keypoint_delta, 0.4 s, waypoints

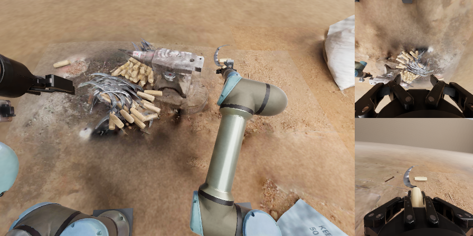R 358 791 873, 10 52 85, 99 -9 -6, 32. L -328 338 278, -2 88 48, -100 0 -4, 88. Camera 957, 2 87 50, 100 -2 0

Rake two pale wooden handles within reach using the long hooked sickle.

R498538501531505492468511496 L500500500
